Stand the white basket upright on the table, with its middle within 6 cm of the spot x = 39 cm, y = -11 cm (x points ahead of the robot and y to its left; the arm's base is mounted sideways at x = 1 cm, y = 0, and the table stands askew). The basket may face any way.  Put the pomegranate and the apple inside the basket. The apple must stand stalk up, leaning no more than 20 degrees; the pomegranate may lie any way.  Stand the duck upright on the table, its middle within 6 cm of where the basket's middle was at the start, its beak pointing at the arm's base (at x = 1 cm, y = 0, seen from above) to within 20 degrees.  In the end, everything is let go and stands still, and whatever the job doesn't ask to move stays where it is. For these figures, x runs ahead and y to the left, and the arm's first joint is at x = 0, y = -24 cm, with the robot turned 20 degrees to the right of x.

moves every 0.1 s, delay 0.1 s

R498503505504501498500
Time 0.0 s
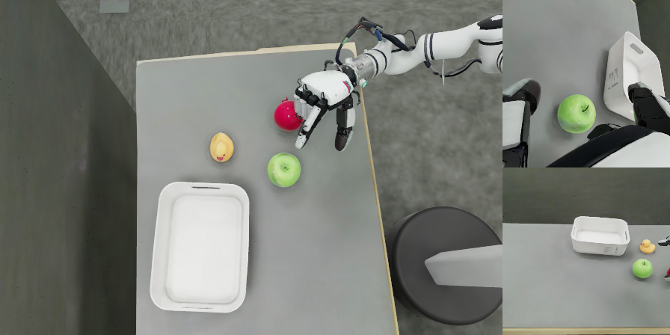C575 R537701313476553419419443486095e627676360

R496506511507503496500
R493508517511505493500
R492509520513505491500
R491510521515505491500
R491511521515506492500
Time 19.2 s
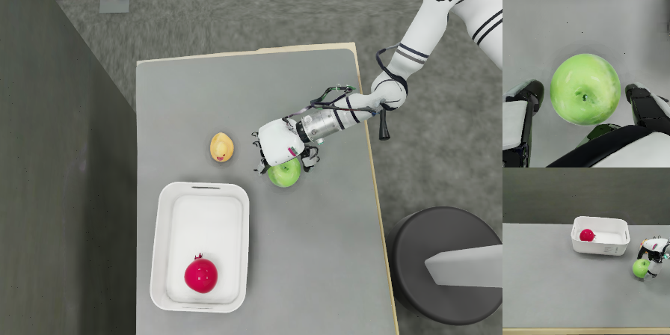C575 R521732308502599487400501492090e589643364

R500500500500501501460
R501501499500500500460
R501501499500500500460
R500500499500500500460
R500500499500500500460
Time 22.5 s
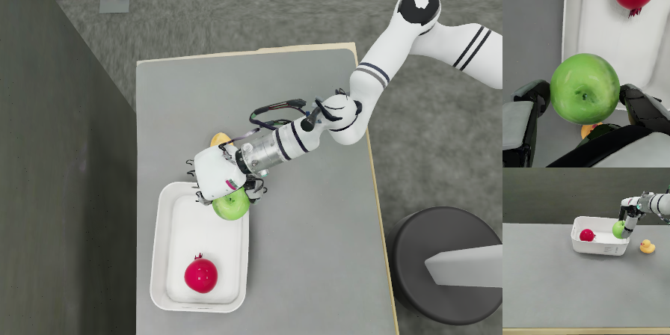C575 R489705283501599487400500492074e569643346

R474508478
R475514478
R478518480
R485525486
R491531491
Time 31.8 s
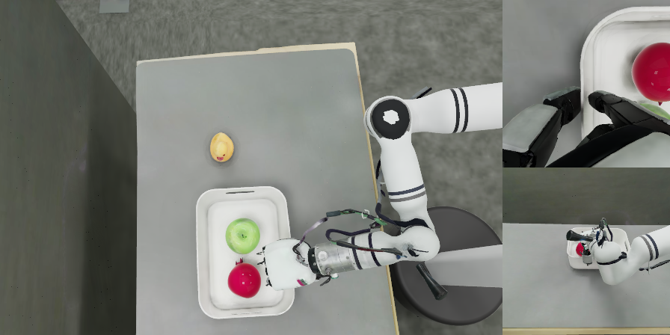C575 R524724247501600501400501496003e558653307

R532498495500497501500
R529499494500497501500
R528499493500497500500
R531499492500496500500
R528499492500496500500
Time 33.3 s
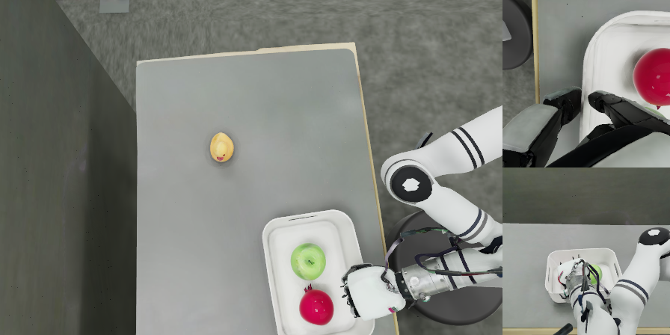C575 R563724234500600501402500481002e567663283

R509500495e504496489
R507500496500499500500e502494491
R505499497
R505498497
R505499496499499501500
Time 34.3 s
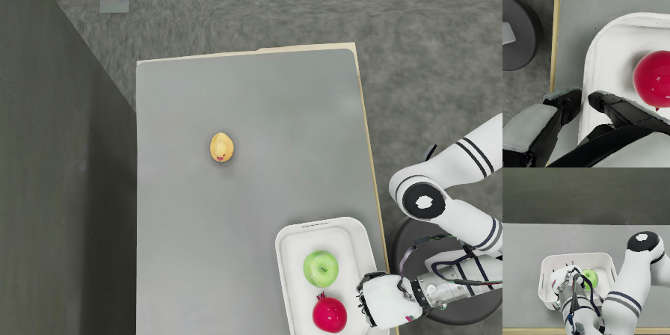C575 R569724231500600501402500478002e570663277

R499499500500500500540
R499498500500500500540
R499498500500500500530
R499499500500500500518
R500500500500500500511
R500500500500500500508
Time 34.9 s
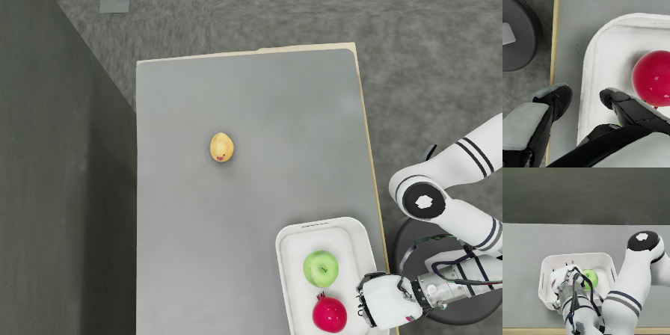C575 R569724230500600500402500478031e570662277

R500500500500500500506
R500500500500500500505
R500500500500500500505
R500485501500500500529
R499470501500500500529
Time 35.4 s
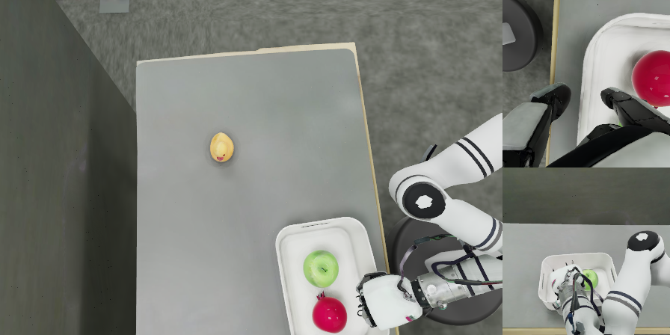C575 R569723231500600501402500478037e570661277

R492457507500502500522
R487452514500502500514
R480465521499508500509e485447506
R477481525500511501506
R477489527501512501505
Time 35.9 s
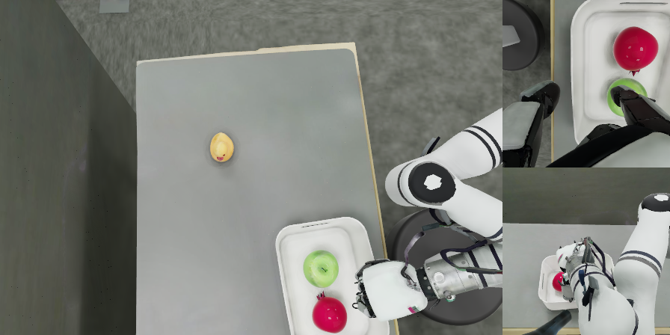C575 R563705237500600499401500486058e564645278

R477494527500512501505e491477516
R475498528500511501500
R475501529501510500500
R483501519500507500500
R484501519500507500500e497479514
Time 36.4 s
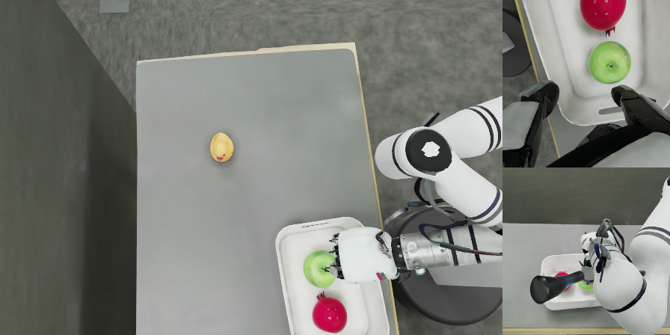C575 R552702250499600499400499506059e560636288

R479500523499509500500e497474517
R474500530501511501500
R483501520500507500500
R483501519500507500500e499484514
R478500523499509501500e500480517
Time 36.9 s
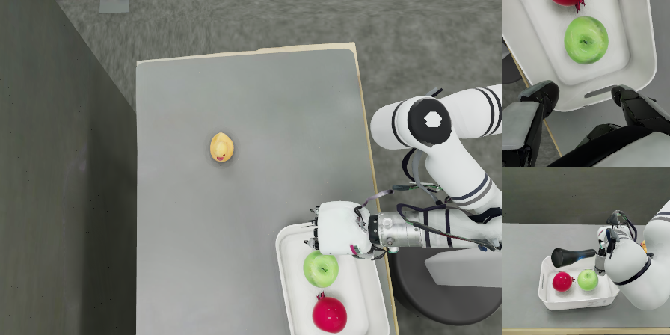C575 R542703261499600498402499520059e558630296

R475500529500511501500
R483500520500508500500
R483500519500507500500
R478501523499509500500e501490517
R474500528499511501500e502489519
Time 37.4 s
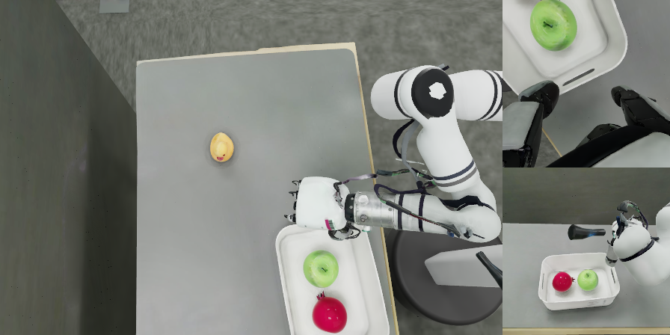C575 R532703272498600497406499535059e558625305

R483500519500508500500
R483501519500508500500
R478501523499509500500
R474500529499511501500
R482500519499508501500
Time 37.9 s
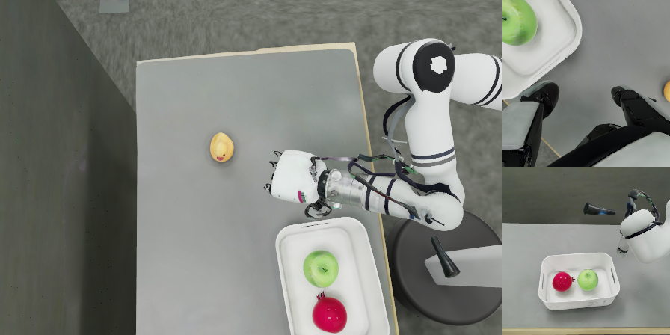C575 R522703284497600497413499550060e559622314

R482500519500508500500
R478500523500509500500
R475500528499511501500
R483500519499508501500
R482500519500508501500
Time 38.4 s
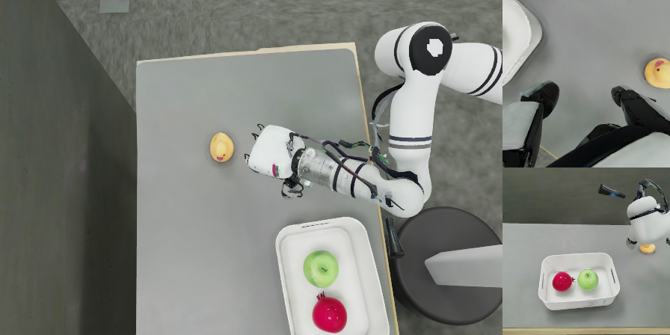C575 R512703295496600496422499563060e559623320

R478501524500509500500
R475501530499511500500
R484501520499508500500
R484503519499508500500
R479504523500510500500
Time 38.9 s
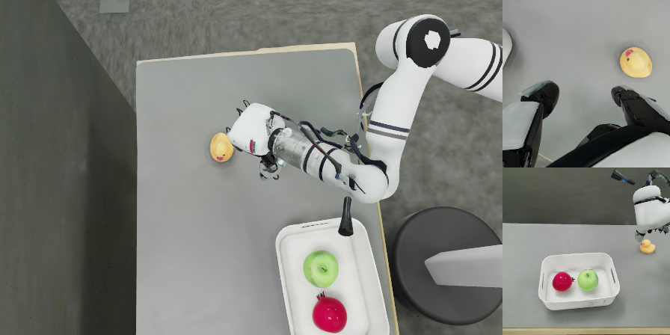C575 R502702305495600496432500573060e560624323

R475504529500512500500
R484503519500508500500
R485511516499507500500
R483519518499508500500
R483520520499510500500
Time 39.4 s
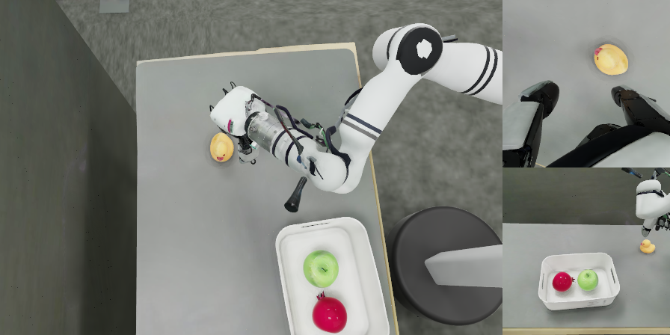C575 R492706316494600496445500583060e559628322

R490512512500506500500
R495513505
R497517502
R498518502
R498514502
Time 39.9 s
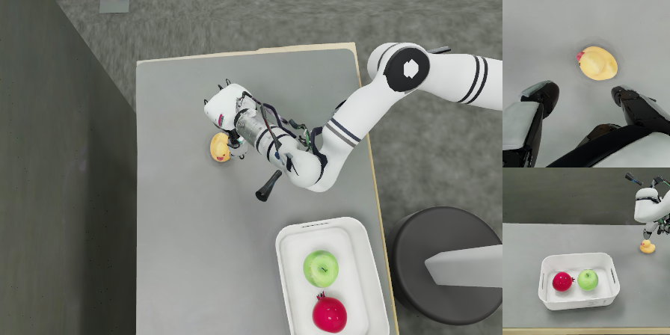C575 R488713321493600495451501587060e557634319

R498511502
R498509502
R499508501
R499508501
R499508501
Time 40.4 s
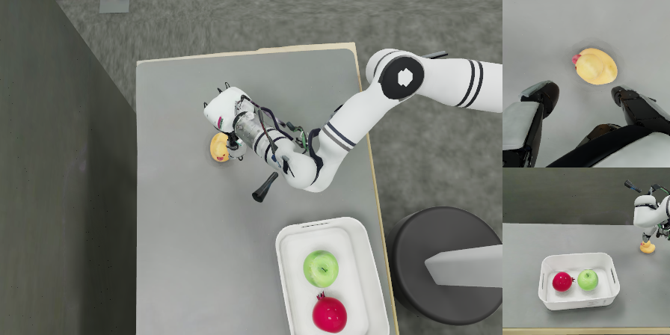C575 R487718322493600495451501587060e557637318

R499507502
R499504501
R499502500
hold
hold
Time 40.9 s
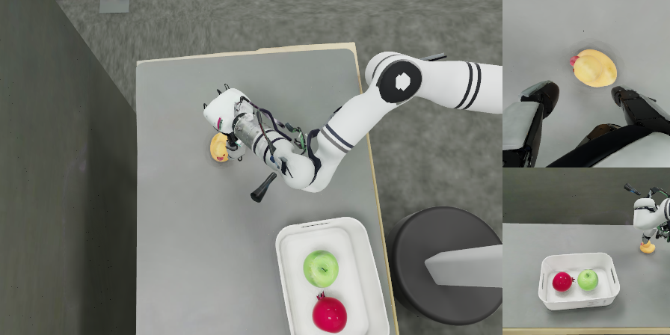C575 R487720322493600495451501587060e557639318

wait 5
R497510499
R495517498
R497515497
R497511498
R496511497
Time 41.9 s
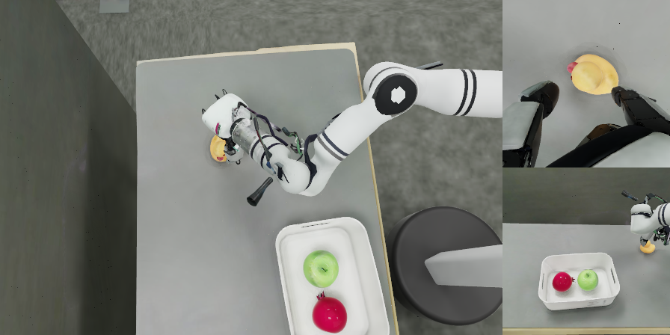C575 R485725322493600496450500587060e557643315

R497512497
R498510497
R498508498
R498507498
R498507498
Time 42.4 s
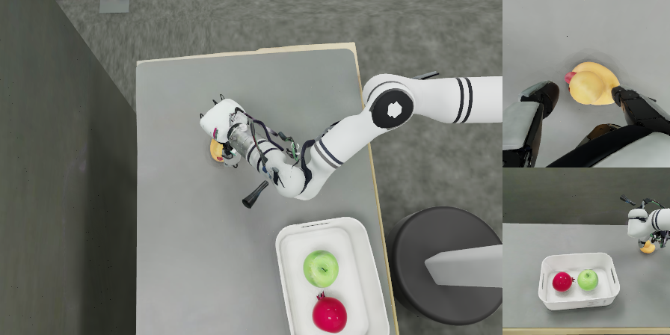C575 R484730321493600496450500587060e557647311

R499508498
R499505498
R500502499
hold
hold
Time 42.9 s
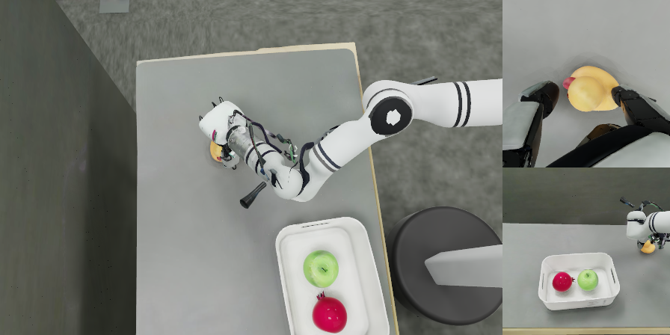C575 R483732321493600496450500587060e557649310

hold
hold
R501501499500500500460
R501500499500500500460
R500500500500500500460
R500500500500500500468
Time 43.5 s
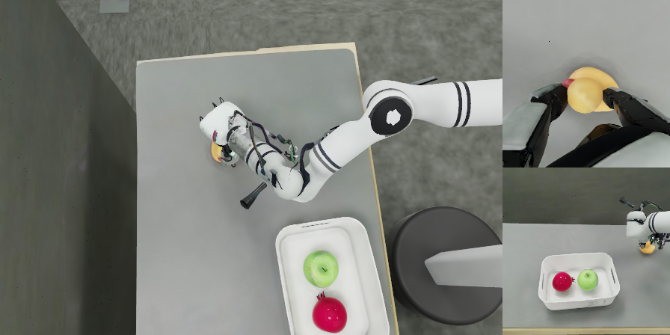C575 R483733320493600496450500587032e557649310

R500500500500500500476
R500500500500500500476
R500500500500500500476
R500493498
R500486496
R498478495
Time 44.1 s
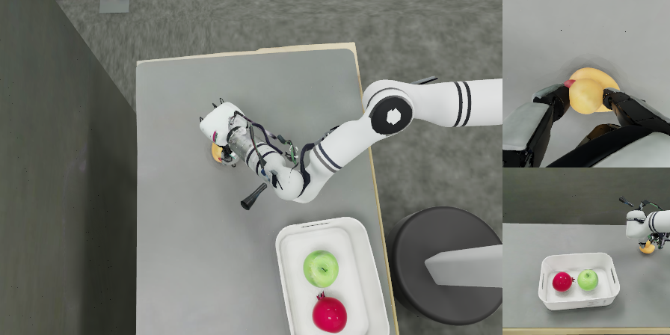C575 R483731320494600496450500587029e557648310

R499475494
R499483496
R500494499
hold
hold
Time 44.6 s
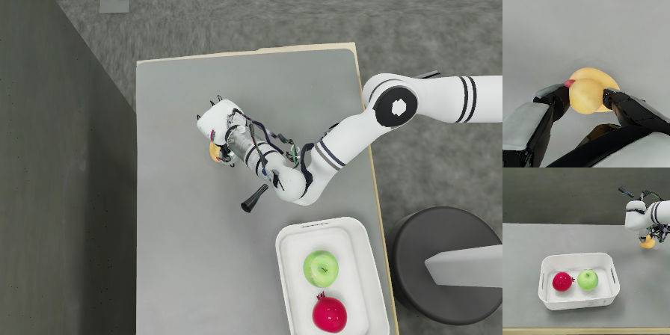C575 R483724318494600496450500587029e557643311

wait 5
R499500494500495500490
R499500488500490500490
R499499482500485500490
R499499478501482500490
R499500476501481500490
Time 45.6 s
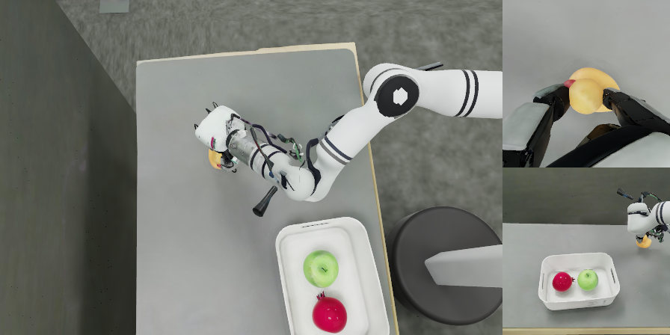C575 R483724312494600494438501578029e557641314

R499501476500480500490
R499500477500480500490
R499500476501481500490
R499500475501481500490
R499500476500480500490
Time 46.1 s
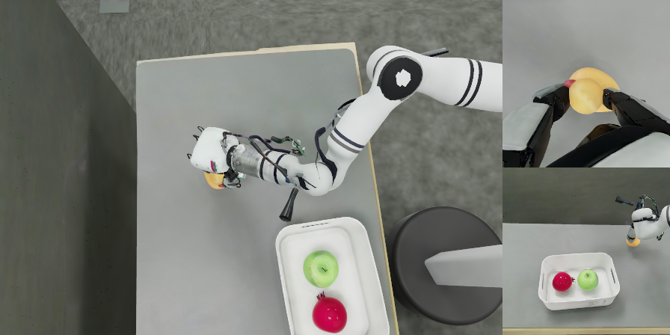C575 R482724300496600493415500553029e557637320

R499500477500480500490
R500500477501480500490
R500501476501480500490
R499501476500481500490
R499501476500481500490
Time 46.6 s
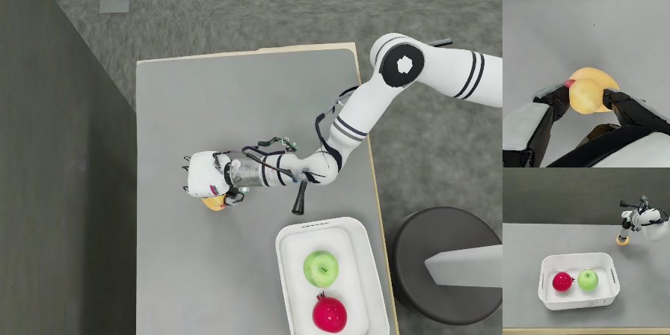C575 R481723287499600491402500521029e558636324

R499501477501481500490
R500502474501480500490
R500502472501480500490
R500504474500481500490
R500506476500481500490
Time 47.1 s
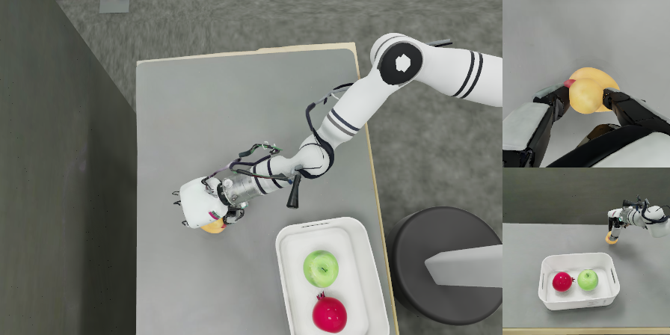C575 R481724274501600492401500487029e559639325

R500508480501480500490
R500509485501482500490
R500507493500489500490
R500509496500495499490
R500510496500497499490
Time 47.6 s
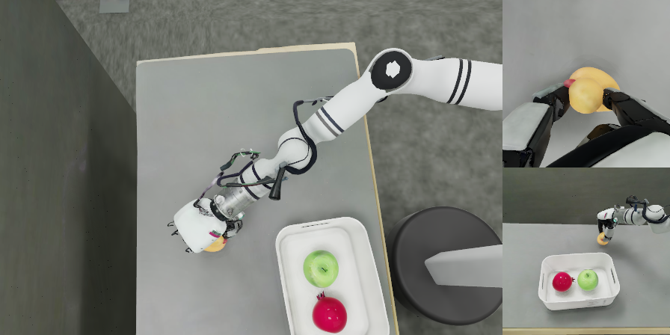C575 R480726266503600492408500461029e559648325

R501510495501497500490
R502509495500497500490
R501508496
R502509496500498499490
R501509495501497500490
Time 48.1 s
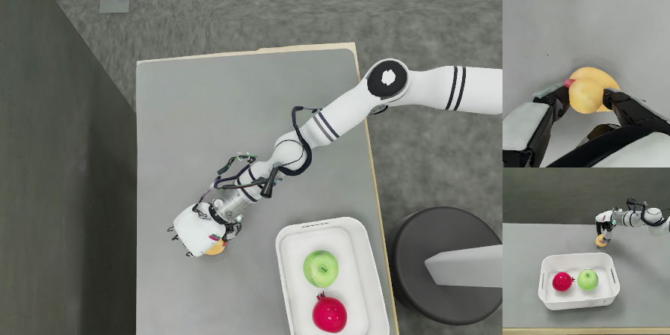C575 R480730264503600492409500458029e560654324

R501507496
R502504498
R501502500
R501502500
R501502500
R501502500
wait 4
R500500500500500500540
R500499500500500500540
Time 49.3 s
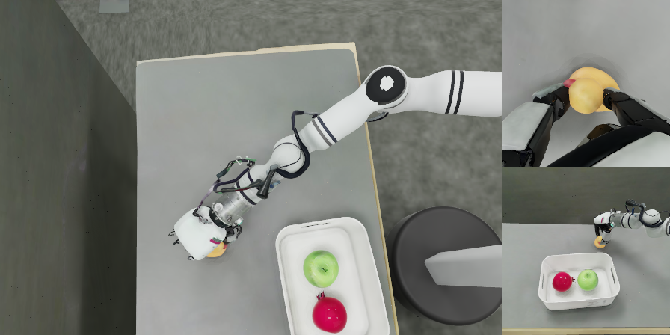C575 R480732263503600493410500456029e560656322

R500499500500500500530
R500499500500500500519
R500499500500500500512
R500499500500500500508
R499499500500500500506
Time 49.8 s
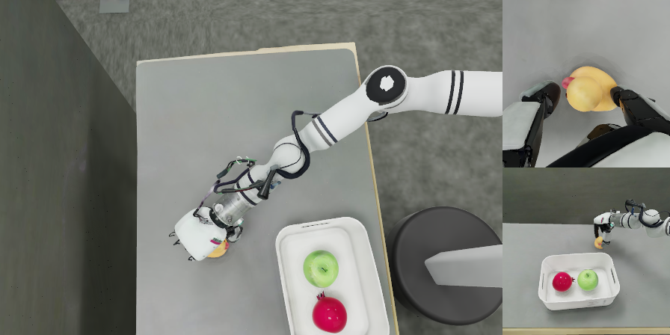C575 R480732263504600493411500455058e560656322

R499499501500500500505
hold
hold
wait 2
R500487500
R500474500
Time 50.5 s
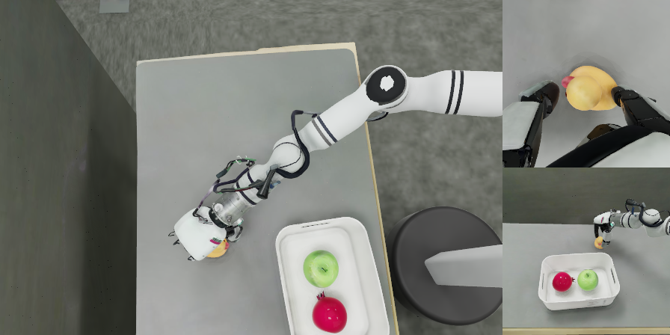C575 R481731263504600493411500455059e560653322

R502460507500503501500
R507454514501506500500
R512455523502509501500
R516459528501512501500
R516469526501512500500
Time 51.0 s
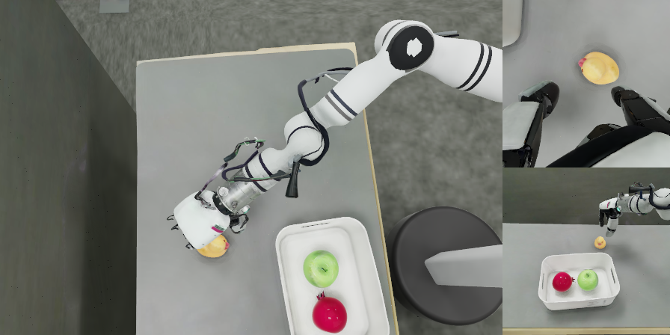C575 R484710268503600492406500465059e560630328

R513474522501510500500
R508486511500505500500
R503496503
hold
hold
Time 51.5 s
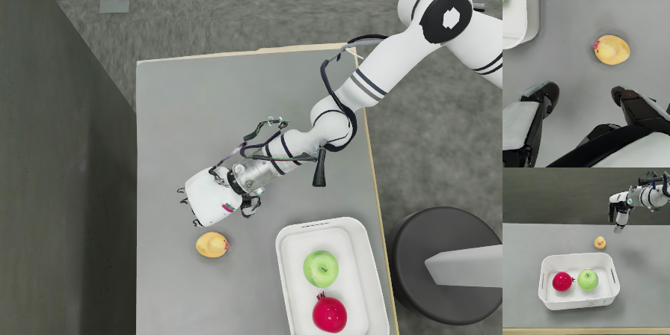C575 R489702275502600492403500475059e565616330

hold
hold
hold
hold
hold
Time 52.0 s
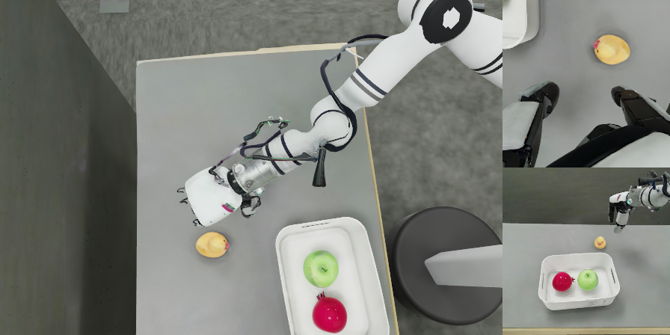C575 R489702275502600492403500475059e565616330

hold
hold
hold
hold
hold
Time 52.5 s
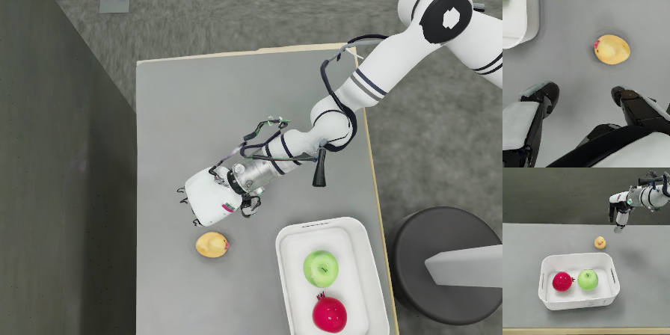C575 R489702275502600492403500475059e565616330

hold
hold
hold
hold
hold
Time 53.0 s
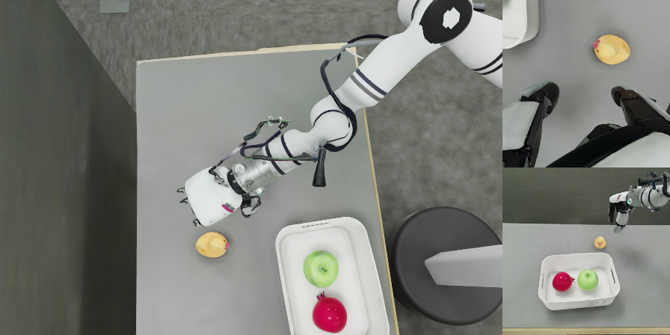C575 R489702275502600492403500475059e565616330

done
